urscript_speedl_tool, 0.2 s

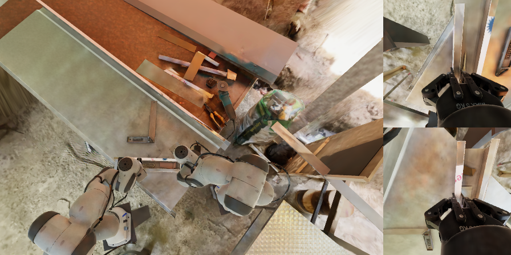R -52 1386 170, 1 100 0, -4 0 -100, 18. L -326 1387 111, -1 100 1, 4 -1 100, 19. Camera 1450, 0 96 27, 100 0 0

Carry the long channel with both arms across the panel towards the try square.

speedl(in_tool([-0.160, 0.161, 0.001, 0.00, 0.00, 0.81]), a=5) # right
rq_move(255) # right
speedl(in_tool([0.195, 0.064, -0.003, 0.00, 0.01, 0.81]), a=5) # left
rq_move(255) # left
